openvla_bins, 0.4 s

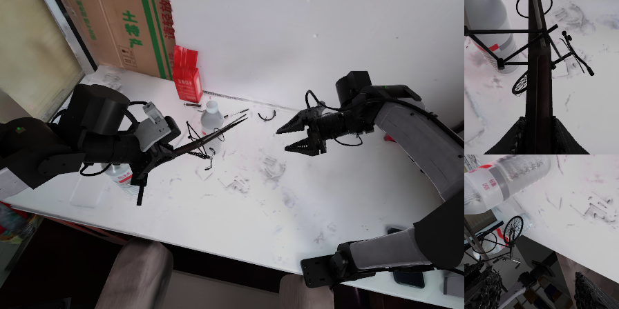R 138 -39 582, -84 23 49, 47 77 43, 54. L -143 -4 516, 55 6 83, 50 77 -39, 20. Camera 678, 7 -49 -87

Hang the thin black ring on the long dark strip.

128 128 128 128 128 128 147 101 109 117 128 129 129 0
